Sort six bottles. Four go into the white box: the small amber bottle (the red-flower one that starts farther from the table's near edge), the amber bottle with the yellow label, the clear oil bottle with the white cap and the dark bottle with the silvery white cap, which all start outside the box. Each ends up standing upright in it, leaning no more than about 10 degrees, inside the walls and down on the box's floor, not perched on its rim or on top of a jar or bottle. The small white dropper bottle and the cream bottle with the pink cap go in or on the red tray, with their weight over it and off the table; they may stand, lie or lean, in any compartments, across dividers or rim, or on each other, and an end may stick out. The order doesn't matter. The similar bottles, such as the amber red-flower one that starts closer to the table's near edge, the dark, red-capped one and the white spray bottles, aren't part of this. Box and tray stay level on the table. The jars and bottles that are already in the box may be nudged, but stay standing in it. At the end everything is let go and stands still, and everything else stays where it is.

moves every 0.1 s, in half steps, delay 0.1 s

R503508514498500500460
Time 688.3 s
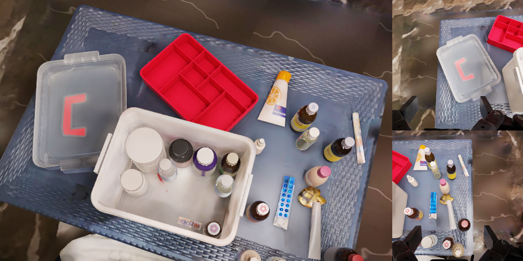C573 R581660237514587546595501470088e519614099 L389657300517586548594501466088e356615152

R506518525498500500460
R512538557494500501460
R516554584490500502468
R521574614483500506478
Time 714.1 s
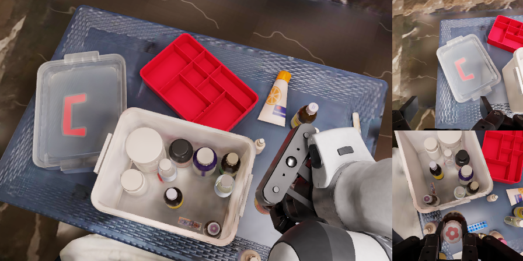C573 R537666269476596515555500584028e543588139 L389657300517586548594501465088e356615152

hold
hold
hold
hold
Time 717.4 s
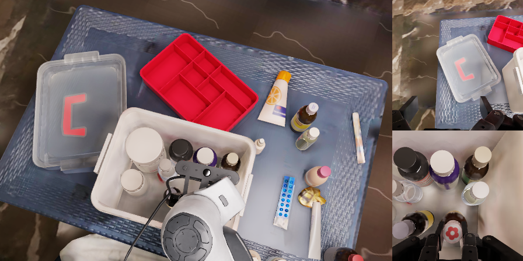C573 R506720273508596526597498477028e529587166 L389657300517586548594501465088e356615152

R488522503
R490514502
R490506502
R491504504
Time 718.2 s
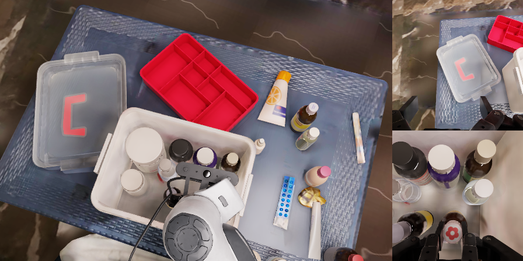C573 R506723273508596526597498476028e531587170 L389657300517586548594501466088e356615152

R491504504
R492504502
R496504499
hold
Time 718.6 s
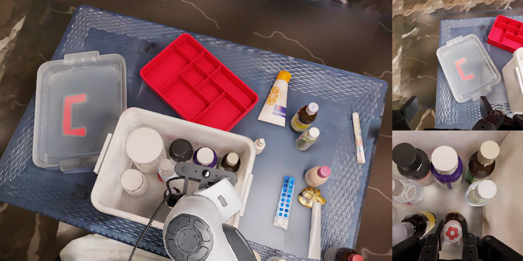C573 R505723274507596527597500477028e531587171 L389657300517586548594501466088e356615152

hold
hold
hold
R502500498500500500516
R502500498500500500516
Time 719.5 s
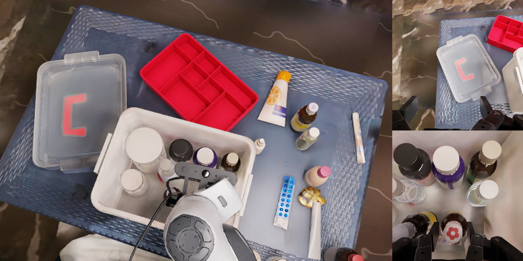C573 R504723274506596528597501477044e531587171 L389657300517586548594501466088e356615152

R506430499
R508398498495498497500
R522376505493498495500
R532366516493496497500
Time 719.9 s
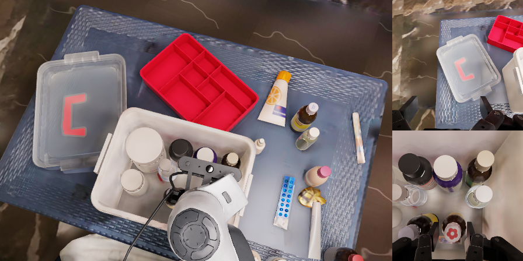C573 R505716275505596527597502475044e529587165 L389657300517586548594501466088e356615152

R554382533490496500500
R573404545486494503500
R592438564482494504500
R603464578479494507500
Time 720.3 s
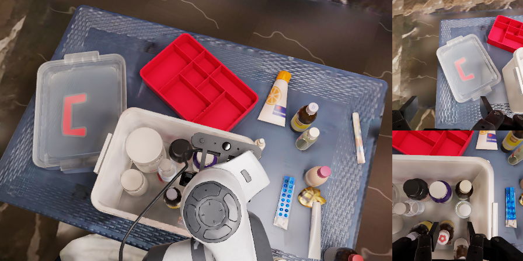C573 R515698282508596526597499475044e528587158 L389657300517586548594501466088e356615152

R610490591475494509500
R616510601474494510500
R618528607474494510500
R617538612474494510500
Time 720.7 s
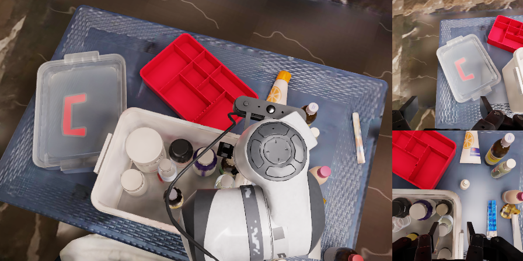C573 R533693293506598520597499474044e535587168 L389657300517586548594501466088e356615152

R615544612475494509500
R613546613475492509500
R610546609477492507500
R607546608477492507500
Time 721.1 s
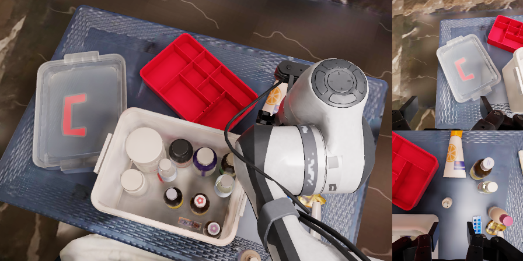C573 R552697308504599511597499474044e546592187 L389657300517586548594501466088e356615152

R598546599479494507500
R590544591483494506500
R572540576485494505500
R559536563487492505500
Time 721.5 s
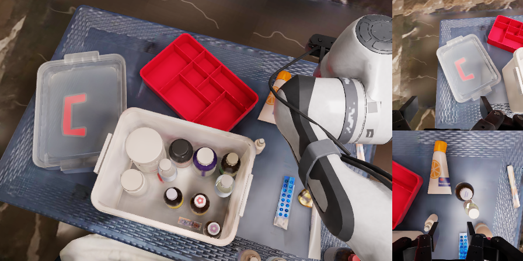C573 R568701322502600505596499474044e555601202 L389657300517586548594501466088e356615152

R541528546489492505500
R528524533491492504500
R513520520490492502500
R504518507490492502500
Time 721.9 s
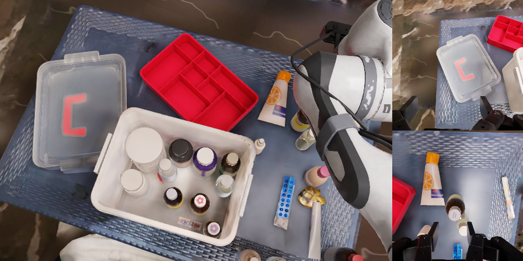C573 R575703329500600504596501474044e560609210 L389657300517586548594501466088e356615152

R498516500490492502500
R495516497492492500500
R493516495492492500500
R492518493492492500500
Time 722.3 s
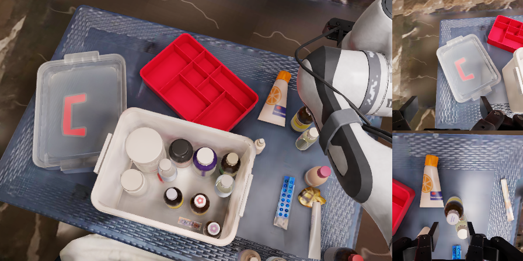C573 R576703330500600504596501474044e560610211 L389657300517586548594501466088e356615152

R492518493492492502500
R492518493492492502500
R492518493492492502500
R492518493492492502500
R492518493492492502500
R493516495492494502500
R496512499
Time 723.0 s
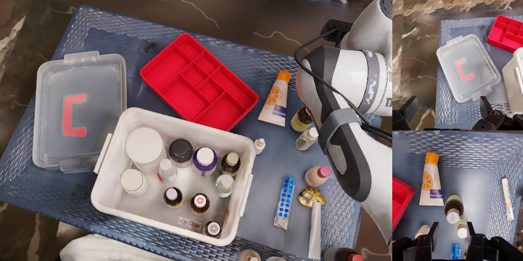C573 R576704329500600502597501476044e560611212 L389657300517586548594501466088e356615152

R496506501
hold
hold
hold
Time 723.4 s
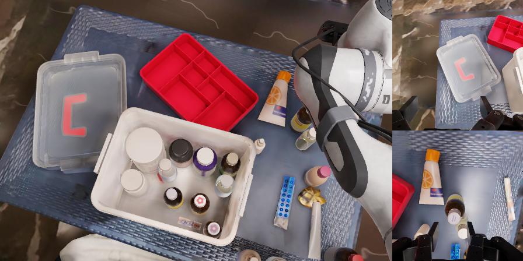C573 R575706330500600500597500477044e560612213 L389657300517586548594501466088e356615152

hold
hold
hold
hold
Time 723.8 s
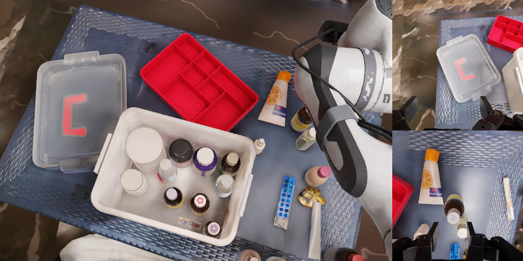C573 R575706330500600500597500477044e560612213 L389657300517586548594501466088e356615152

hold
hold
hold
R500514500
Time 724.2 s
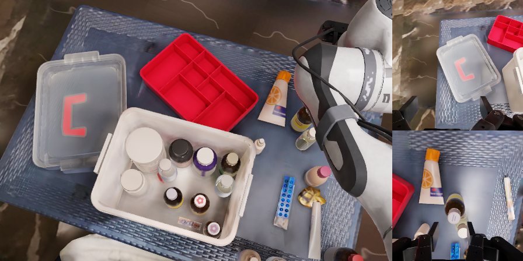C573 R575706329499600500597500477044e560612213 L389657300517586548594501466088e356615152

R500532498
R500552498
R500570498
R500572500
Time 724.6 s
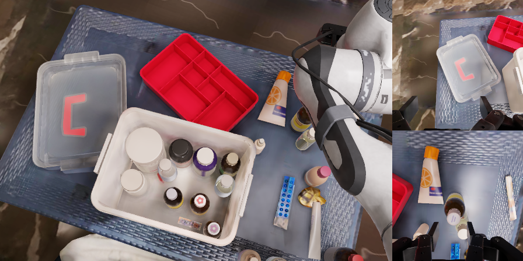C573 R575709329499600498597501477044e560613214 L389657300517586548594501466088e356615152

R500566500
R500550500
R500534500505500497500
R502518500505500495500
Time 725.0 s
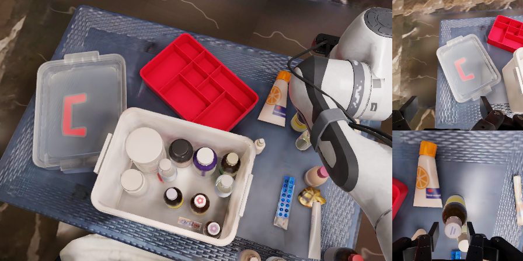C573 R575718329498600498597502477044e561616216 L389657300517586548594501466088e356615152

R502508500505500495500
R502504500
R502504498
R503504497
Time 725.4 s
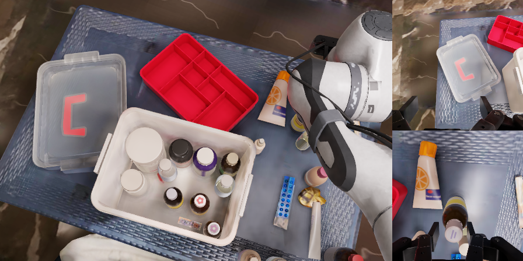C573 R575720330498600498597502477044e561616217 L389657300517586548594501466088e356615152

R503504497
R503504497
R503504497
R503504497
R503502495
R503500493
R502496491
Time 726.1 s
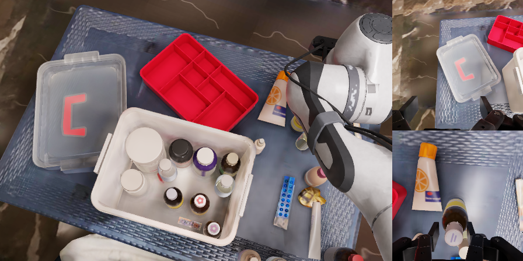C573 R575721330499600500597501478044e561616217 L389657300517586548594501466088e356615152

R502492491
R503492493
R503490493
R503490493500502498460
